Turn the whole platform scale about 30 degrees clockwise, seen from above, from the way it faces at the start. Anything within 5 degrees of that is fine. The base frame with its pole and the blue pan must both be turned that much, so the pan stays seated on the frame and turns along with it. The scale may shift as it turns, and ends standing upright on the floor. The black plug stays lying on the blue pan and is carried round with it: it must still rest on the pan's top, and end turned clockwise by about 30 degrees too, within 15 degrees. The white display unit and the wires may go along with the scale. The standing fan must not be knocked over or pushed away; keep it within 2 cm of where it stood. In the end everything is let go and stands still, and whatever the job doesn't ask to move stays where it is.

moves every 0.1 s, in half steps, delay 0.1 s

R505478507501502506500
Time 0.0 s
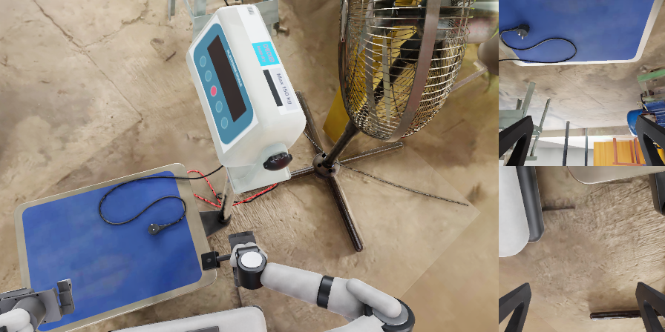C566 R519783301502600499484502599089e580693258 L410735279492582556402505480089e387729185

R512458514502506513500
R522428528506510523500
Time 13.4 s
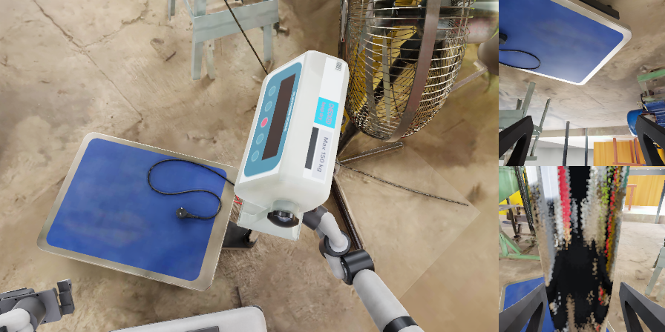C566 R528710333419500559559500581079e582671228 L410735279492582556402505480089e387729185

R543498463500498500511
R549496462
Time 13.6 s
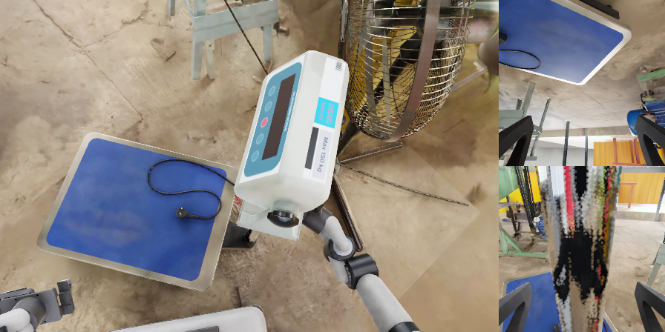C566 R532711329418501558558500582089e582670225 L410735279492582556402505480089e387729185

R544492469
R537494476
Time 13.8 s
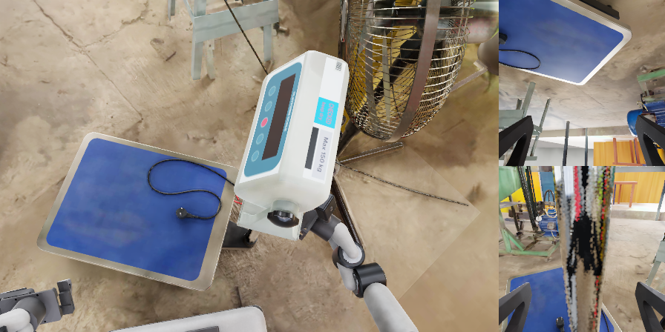C566 R536711326418501557557500582089e581668222 L410735279492582556402505480089e387729185

R532496481
R520496487
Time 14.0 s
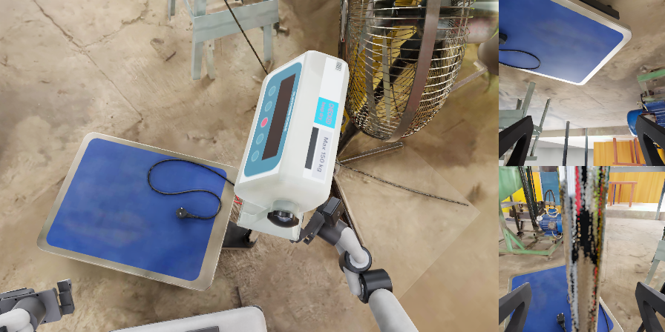C566 R539711324418501558558500582089e581667220 L410735279492582556402505480089e387729185

R516496489
R516494489
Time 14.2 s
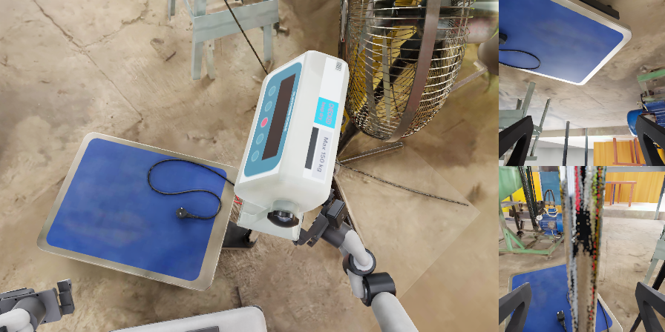C566 R540711323418501557557500582089e580667219 L410735279492582556402505480089e387729185

R518496489
R516496491
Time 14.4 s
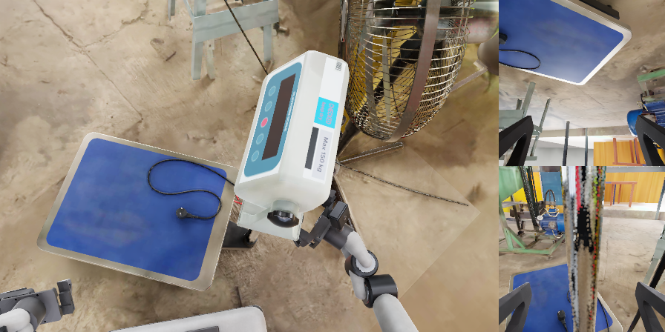C566 R541711323418501558558500582089e580667219 L410735279492582556402505480089e387729185

R512496492
R512494492
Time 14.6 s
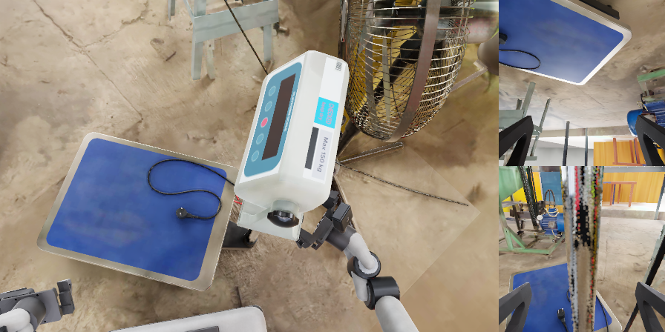C566 R542711322418501558558500582089e580667218 L410735279492582556402505480089e387729185

R514494492
R514496490
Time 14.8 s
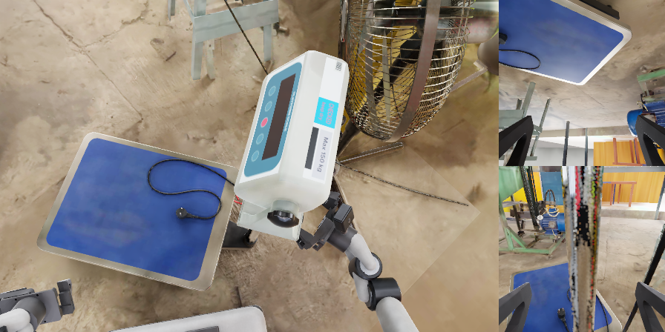C566 R543710321418501558558500582089e580666218 L410735279492582556402505480089e387729185

R509496493
R505496497
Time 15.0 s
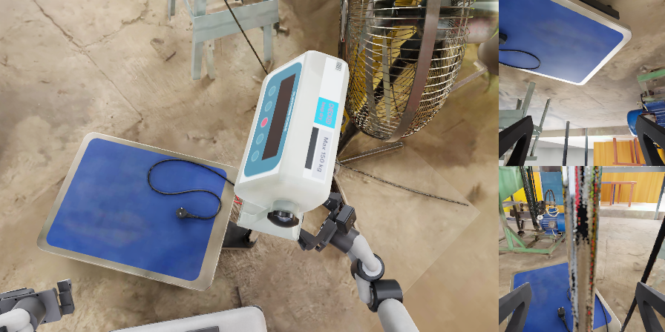C566 R544711321418501558558500582089e580666217 L410735279492582556402505480089e387729185

R502496498
R502496498
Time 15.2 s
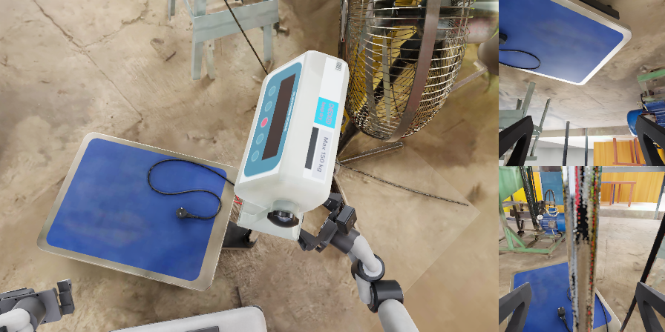C566 R544710321418501558558500582089e579666217 L410735279492582556402505480089e387729185

R502496498
R502496498
R502496498
hold
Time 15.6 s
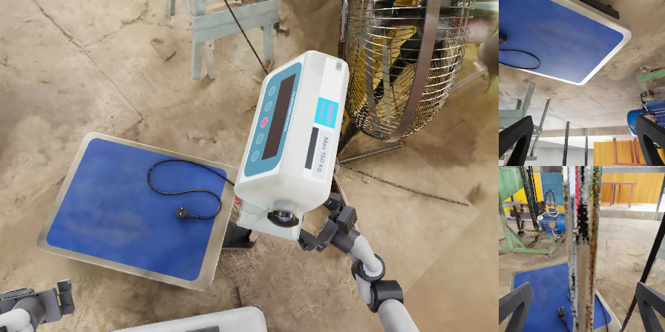C566 R544710321418500557557500582089e579666217 L410735279492582556402505480089e387729185

hold
hold
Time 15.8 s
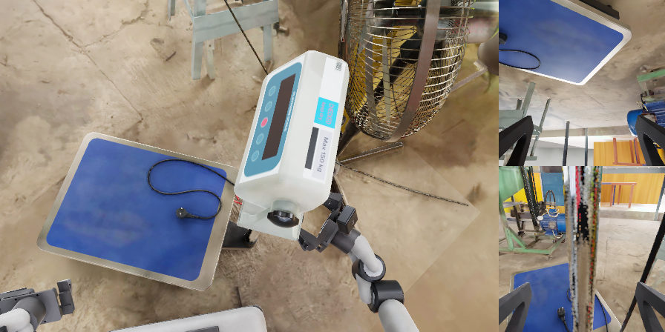C566 R544710321418500557557500582089e579666217 L410735279492582556402505480089e387729185

hold
hold
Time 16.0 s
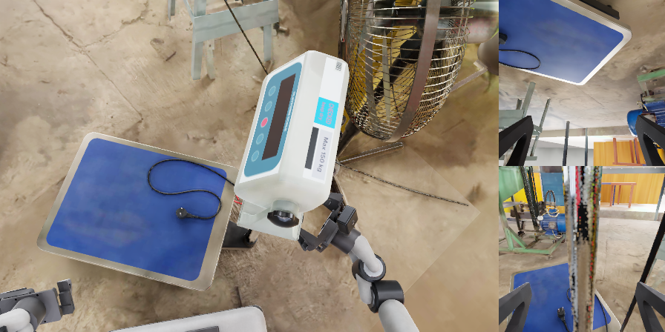C566 R544710321418500557557500582089e579666217 L410735279492582556402505480089e387729185

hold
hold
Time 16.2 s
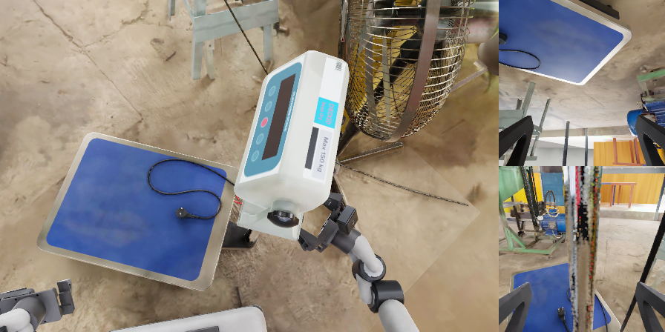C566 R544710321418500557557500582089e579666217 L410735279492582556402505480089e387729185

hold
hold
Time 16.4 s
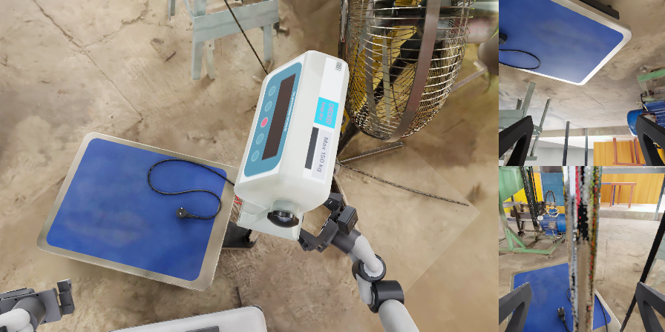C566 R544710321418500557557500582089e579666217 L410735279492582556402505480089e387729185

hold
hold
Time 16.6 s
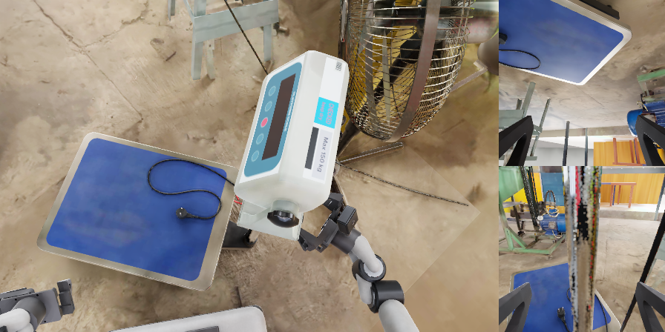C566 R544710321418500557557500582089e579666217 L410735279492582556402505480089e387729185

hold
hold
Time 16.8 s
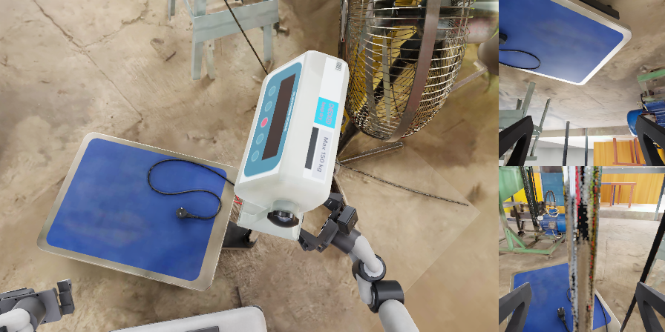C566 R544710321418500557557500582089e579666217 L410735279492582556402505480089e387729185

done
